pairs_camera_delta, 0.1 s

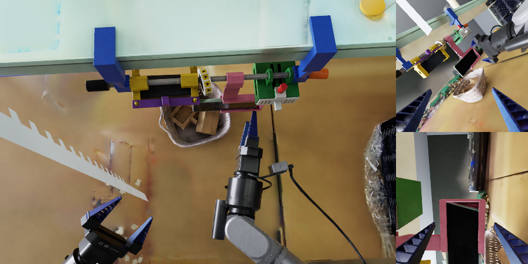R 143 -32 796, 21 -95 22, 0 22 97, 102. L -151 189 707, 69 -72 2, 61 60 52, 103. Camera 924, 0 -24 -97

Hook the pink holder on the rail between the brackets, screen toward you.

R: position x=-3 y=+13 z=-4 rotation rx=+0.1 ry=-0.1 rz=-0.1 grip=+1 | L: position x=+0 y=+0 z=+0 rotation rx=+0.0 ry=+0.1 rz=+0.0 grip=+1
